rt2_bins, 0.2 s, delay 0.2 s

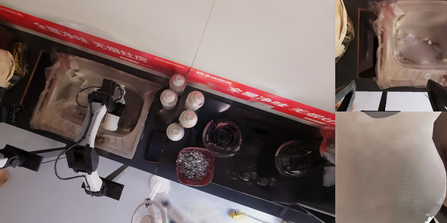R 402 -158 44, -6 1 -100, 0 -100 -1, 78. L 280 177 295, 45 2 -89, 2 -100 -1, 98. Camera 375 -464 1123, 10 3 -99, 32 -95 0

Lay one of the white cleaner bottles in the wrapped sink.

0 127 121 104 127 146 128 98 128 128 128 128 128 128 0
